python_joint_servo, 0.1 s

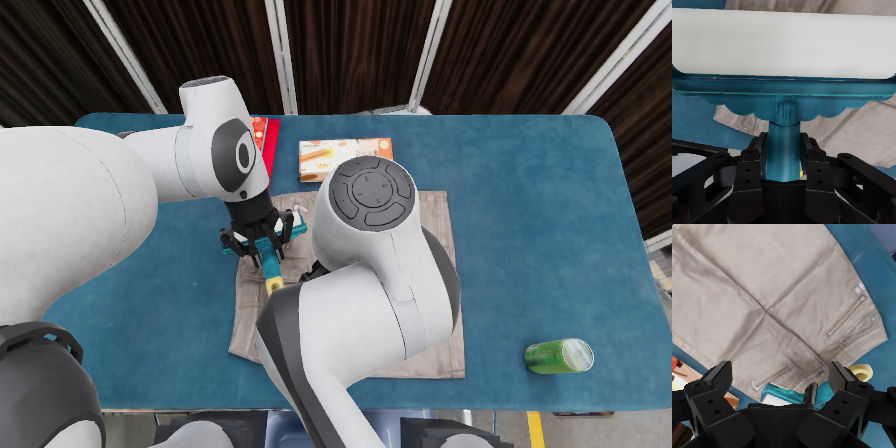R joints 10 -27 29 -153 18 135 114, 328 8 252, 11 8 -99, -72 69 -2, 85. L joints -20 6 11 -136 -18 112 -64, 363 138 146, -50 -19 -85, 36 -93 0, 28. Camera 153 6 858, 37 1 -93, 4 -100 1
right.servo_j([0.169, -0.475, 0.512, -2.667, 0.316, 2.356, 1.982])
right.gripper.move(0.085)
left.servo_j([-0.343, 0.106, 0.196, -2.367, -0.305, 1.955, -1.110])
left.gripper.move(0.028)

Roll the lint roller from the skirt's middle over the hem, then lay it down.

right.servo_j([0.161, -0.340, 0.592, -2.622, 0.314, 2.456, 2.054])
left.servo_j([-0.346, 0.076, 0.195, -2.417, -0.444, 2.032, -1.273])
left.gripper.move(0.000)
